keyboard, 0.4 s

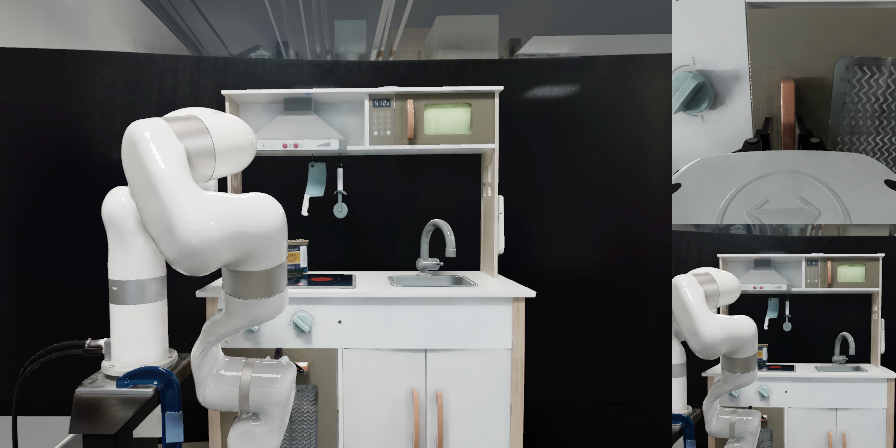R -111 338 893, 3 -1 100, 0 100 1, 20. Camera 450, 0 4 100, 100 1 0

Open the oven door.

> x12
